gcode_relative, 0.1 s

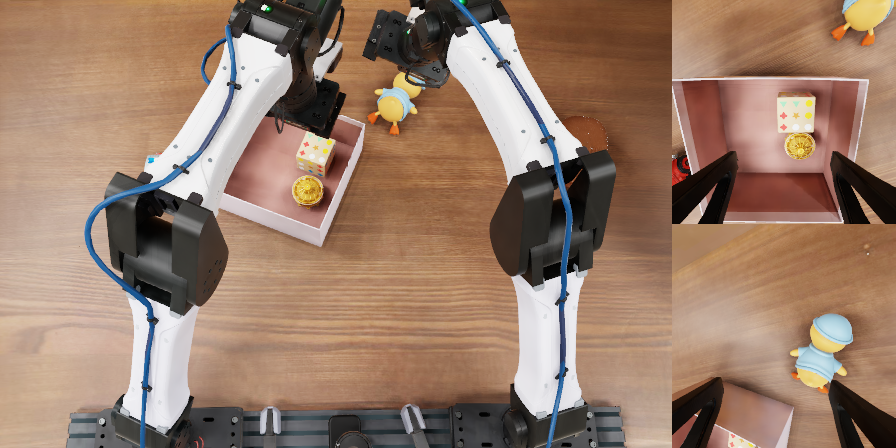R 536 -80 142, 40 21 -89, -23 -92 -32, 77. L 430 60 149, 13 -6 -99, -38 -93 0, 70. Camera 29 25 884, 31 -1 -95, -1 -100 1

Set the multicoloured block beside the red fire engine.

T1 G91 G1 X1.9 Y-2.2 Z-2.9 A0.1 B0.5 C-1.7 S78.0
T2 G91 G1 X0.5 Y-1.1 Z-3.7 A0.1 B0.2 C-0.1 S68.1
